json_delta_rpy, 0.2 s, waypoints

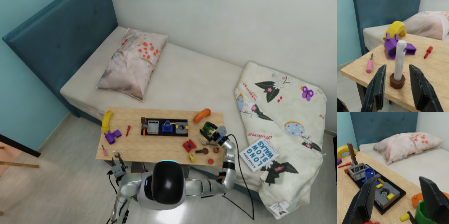R 333 -214 289, 67 75 0, 75 -67 0, 60. L 155 289 155, 88 47 3, 47 -88 1, 32. Camera -105 -14 1226, 48 1 -87, 6 -100 2

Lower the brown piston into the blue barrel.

{"right": {"rotation": {"roll": -0.1, "pitch": -0.1, "yaw": 0.0}}, "left": {"position": {"x": -5.5, "y": -3.9, "z": -4.5}, "rotation": {"roll": -1.0, "pitch": 1.5, "yaw": -0.3}, "grip": 0.39}}
